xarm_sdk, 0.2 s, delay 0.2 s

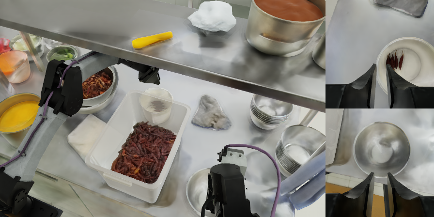R 222 -202 207, 71 16 -68, 21 -98 0, 21. L 607 130 157, 36 -71 -61, -93 -36 -12, 16. Camera -61 -153 872, 58 23 -78, 37 -93 0
right.set_servo_cartesian([221.7, -202.1, 207.1, -179.7, -46.8, 12.1])
right.set_gripper_position(209)
left.set_servo_cartesian([606.9, 129.9, 156.6, -168.4, -51.6, -78.0])
left.set_gripper_position(158)

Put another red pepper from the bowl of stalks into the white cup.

right.set_servo_cartesian([221.6, -202.1, 207.1, -179.7, -46.7, 12.1])
right.set_gripper_position(219)
left.set_servo_cartesian([663.3, 230.6, 193.3, -141.4, -59.5, -85.5])
left.set_gripper_position(207)
